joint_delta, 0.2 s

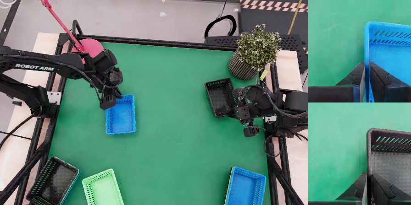R joints -13 39 18 -37 -4 -34, 35 -270 52, 5 54 -84, 93 29 24, 5. L joints 27 81 36 -19 20 9, 76 171 53, -12 -52 -84, -96 -16 24, 5. Camera -235 12 878, 34 2 -94, 8 -100 1

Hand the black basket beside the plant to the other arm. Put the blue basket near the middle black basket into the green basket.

R510500565434504508495 L496463542423498495495
